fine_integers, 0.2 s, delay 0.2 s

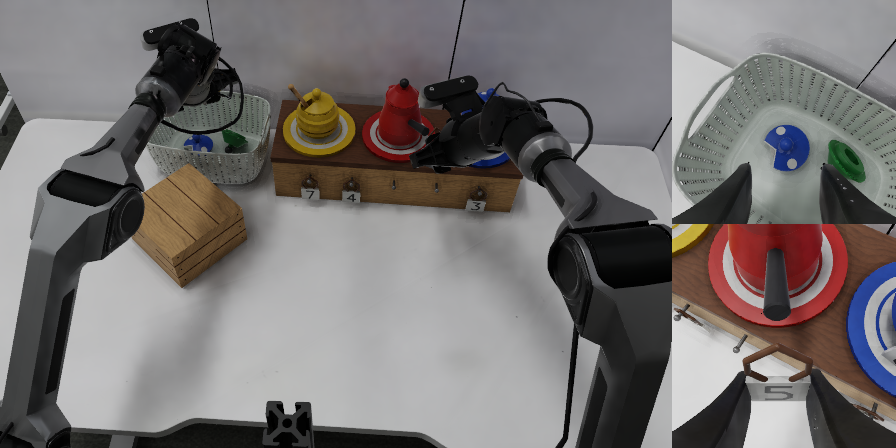R 492 -152 170, 51 30 -80, 48 -88 -2, 29. L 586 248 164, 51 26 -82, 45 -89 0, 34. Camera -205 -59 891, 61 5 -79, 9 -100 0
49232,-15153,16971,-27451,-6926,-8968,2901,58552,24782,16352,-27927,-6637,-8706,3374

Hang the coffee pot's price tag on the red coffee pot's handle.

49529,-15065,16807,-27536,-7436,-8736,36,58555,24786,16344,-27923,-6638,-8708,3382
